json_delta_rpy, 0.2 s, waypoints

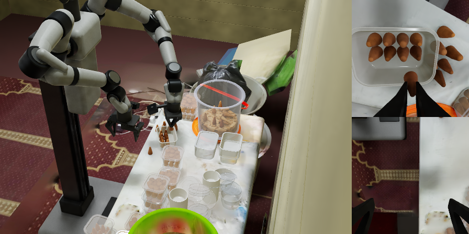R 267 -215 167, -4 -1 -100, 100 -1 -4, 89. L 381 17 80, -11 5 -99, -43 90 9, 10. Camera 846 -1446 1274, -23 76 -60, 96 29 0

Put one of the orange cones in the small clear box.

{"right": {"position": {"x": 0.2, "y": 0.0, "z": 0.1}, "rotation": {"roll": 0.1, "pitch": -0.1, "yaw": 0.0}}, "left": {"position": {"x": -3.5, "y": -0.7, "z": -38.5}, "rotation": {"roll": -0.2, "pitch": 0.3, "yaw": 0.1}, "grip": 0.00}}
